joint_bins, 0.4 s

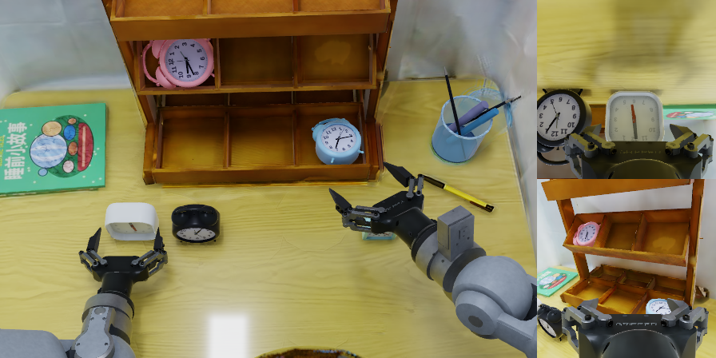R joints -41 21 -30 125 68 -6 21, 488 -123 217, 79 48 -37, 49 -87 -9, 101. L joints 18 -29 86 -111 114 34 61, 469 261 55, 91 0 -41, 0 100 0, 101. Camera -1 20 1167, 45 0 -89, -1 -100 0

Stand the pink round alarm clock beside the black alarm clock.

138 133 131 134 133 100 155 255 145 146 102 98 116 130 125 255
